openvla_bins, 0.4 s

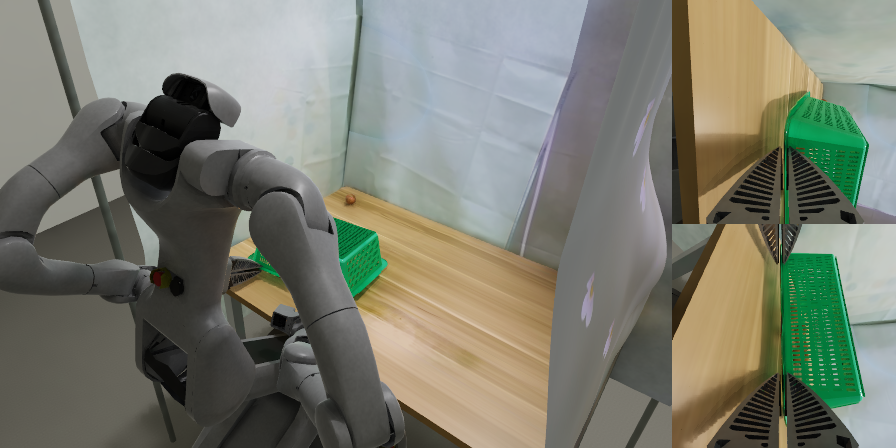R -29 188 1347, 11 -23 97, 21 -95 -25, 6. L -219 121 1448, 64 -4 77, 22 -95 -24, 6. Camera 951, 0 -83 -56

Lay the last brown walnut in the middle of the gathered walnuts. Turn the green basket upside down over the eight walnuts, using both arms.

128 133 131 119 125 133 0 128 132 131 120 126 133 2
